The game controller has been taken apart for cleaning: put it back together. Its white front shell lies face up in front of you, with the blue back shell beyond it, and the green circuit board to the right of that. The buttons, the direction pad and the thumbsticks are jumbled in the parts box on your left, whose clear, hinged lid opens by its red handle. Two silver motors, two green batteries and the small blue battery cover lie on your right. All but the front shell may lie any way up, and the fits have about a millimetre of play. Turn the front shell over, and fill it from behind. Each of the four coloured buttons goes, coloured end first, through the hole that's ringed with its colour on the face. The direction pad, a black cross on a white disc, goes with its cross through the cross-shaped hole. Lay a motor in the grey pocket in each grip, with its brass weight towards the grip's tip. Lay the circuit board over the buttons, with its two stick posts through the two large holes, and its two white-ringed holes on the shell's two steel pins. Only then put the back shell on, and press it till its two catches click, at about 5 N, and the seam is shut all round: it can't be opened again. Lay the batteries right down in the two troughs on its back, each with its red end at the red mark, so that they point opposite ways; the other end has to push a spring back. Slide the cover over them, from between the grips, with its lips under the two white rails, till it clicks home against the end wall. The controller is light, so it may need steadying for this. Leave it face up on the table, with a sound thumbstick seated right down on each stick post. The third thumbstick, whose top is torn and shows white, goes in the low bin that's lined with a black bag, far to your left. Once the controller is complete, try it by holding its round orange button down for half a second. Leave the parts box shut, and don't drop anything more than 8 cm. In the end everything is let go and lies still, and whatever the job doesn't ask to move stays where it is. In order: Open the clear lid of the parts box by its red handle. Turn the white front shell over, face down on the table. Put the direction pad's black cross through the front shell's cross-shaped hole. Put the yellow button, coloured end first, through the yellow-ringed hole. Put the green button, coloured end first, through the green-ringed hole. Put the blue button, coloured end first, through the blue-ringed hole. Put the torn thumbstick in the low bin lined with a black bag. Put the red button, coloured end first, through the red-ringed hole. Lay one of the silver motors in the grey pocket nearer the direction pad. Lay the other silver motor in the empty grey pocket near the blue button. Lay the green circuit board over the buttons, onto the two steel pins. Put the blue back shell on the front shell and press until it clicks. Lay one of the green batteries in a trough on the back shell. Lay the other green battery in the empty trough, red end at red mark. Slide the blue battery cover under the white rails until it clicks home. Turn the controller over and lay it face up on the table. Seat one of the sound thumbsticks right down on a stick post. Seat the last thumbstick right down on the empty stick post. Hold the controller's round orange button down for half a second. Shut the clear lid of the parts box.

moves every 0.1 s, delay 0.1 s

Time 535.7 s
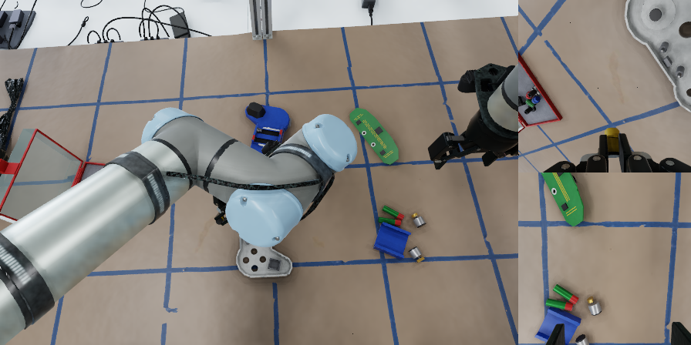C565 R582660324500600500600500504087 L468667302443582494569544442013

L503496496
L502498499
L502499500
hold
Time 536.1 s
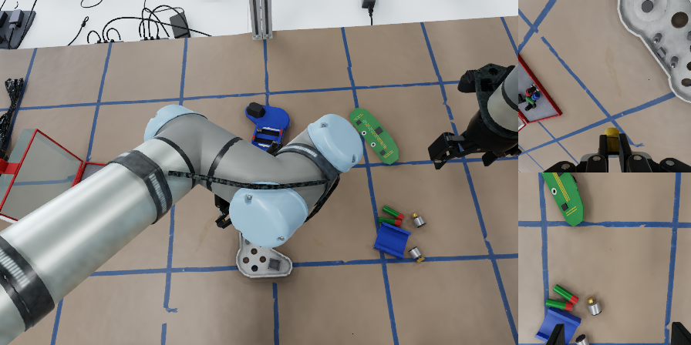C565 R582660324500600500600500504087 L468666300442581493568543440013

hold
hold
hold
hold
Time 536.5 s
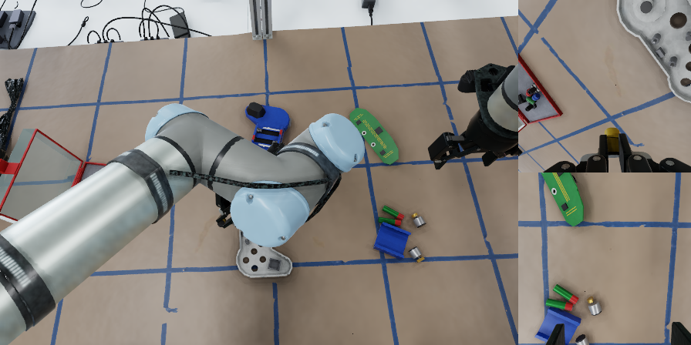C565 R582660324500600500600500504087 L469666300442581493567543440013

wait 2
L503507499497503501490
L512523498488511503490
L523546494475521506490
L533569489462530508490
L538585483453535509490
L537589479451535509490
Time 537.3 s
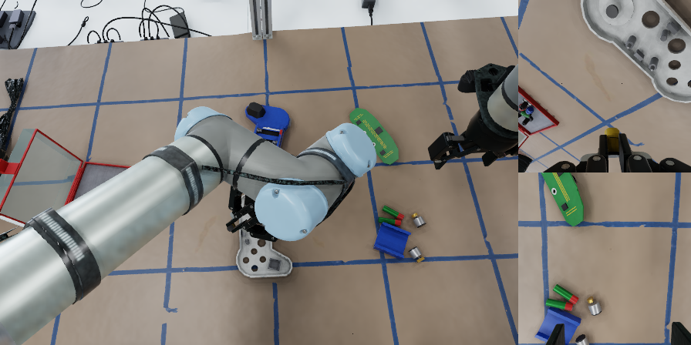C565 R582660324500600500600500504087 L474675299437577488555533424013

L529576480458529508490
L519554484470520505490
L511533489482512503490
L505517494490506502490
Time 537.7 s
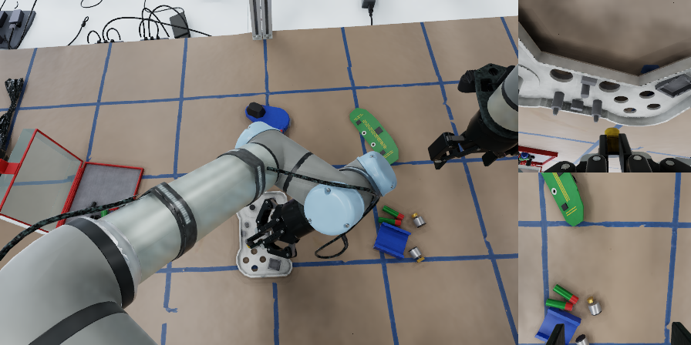C565 R582660324500600500600500504087 L481694295428566479532505406013

L502508497495503501490
L501503499
hold
hold
